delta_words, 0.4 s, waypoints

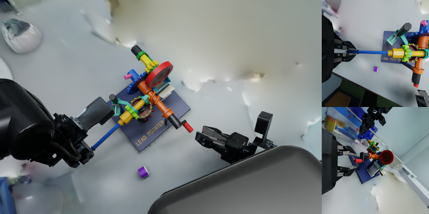R 124 771 115, -83 34 45, 54 69 48, 36. L -201 715 55, 6 100 -7, 69 -9 -72, 10. Camera 907, 0 97 25, 100 0 0

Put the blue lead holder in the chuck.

R right 0 close 1 L right 6 away 6 tipaway 0 close 10
